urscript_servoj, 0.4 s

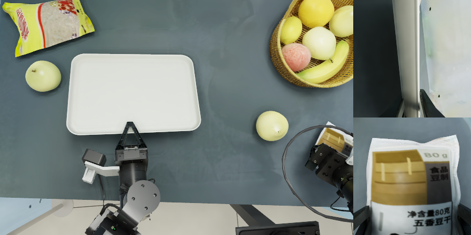R joints -33 63 31 -33 0 0, 201 -360 58, 35 -23 -91, -55 -84 0, 90. L joints -40 78 15 35 -40 -99, 304 113 97, 93 6 -35, 36 -15 92, 16. Camera 270 20 703, 9 -2 -100, -7 -100 2
servoj([-0.5795, 1.0942, 0.5336, -0.5778, -0.0051, 0.0004]) # right
rq_move(22) # right
servoj([-0.7068, 1.3573, 0.2547, 0.6188, -0.7067, -1.7314]) # left
rq_move(214) # left

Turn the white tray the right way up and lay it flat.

rq_move(35) # right
servoj([-0.6369, 1.6148, 0.2221, 0.9006, -0.5430, -1.8342]) # left
rq_move(255) # left
